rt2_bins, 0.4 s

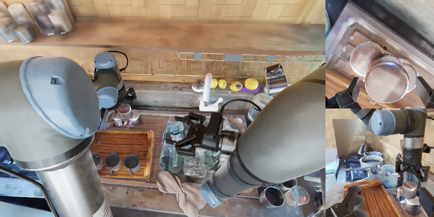R 393 39 286, 26 96 -15, 97 -26 0, 87. L 587 284 113, 5 1 -100, 57 -82 2, 79. Camera 70 1 870, 57 10 -82, 11 -99 -5

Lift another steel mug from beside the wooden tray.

0 128 128 128 128 128 128 0 128 128 124 128 128 128 26
